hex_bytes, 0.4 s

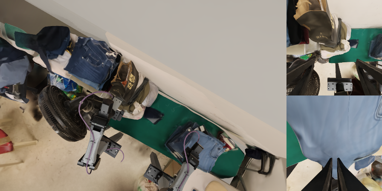R 334 1384 -244, 28 96 -8, 67 -25 -70, 9. L -168 1198 75, 23 89 38, 86 0 -52, 90. Camera 1698, 0 99 12, 100 0 0

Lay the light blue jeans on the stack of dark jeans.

7635FA9B2896830811FFF800800800800800800000
